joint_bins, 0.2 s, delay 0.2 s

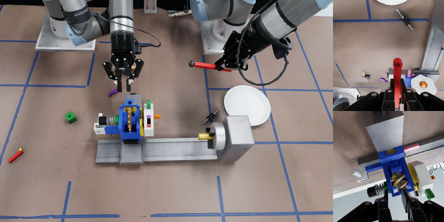R joints 123 -70 142 -223 -116 212, 431 -77 161, 88 5 -47, 9 96 27, 27. L joints -76 -79 -113 -87 63 -73, 413 212 262, -4 -48 -88, 100 -2 -3, 12. Camera 869 17 792, -49 6 -87, 2 100 5

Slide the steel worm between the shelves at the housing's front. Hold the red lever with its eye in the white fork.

125 116 126 149 133 140 81 124 130 120 146 125 113 0
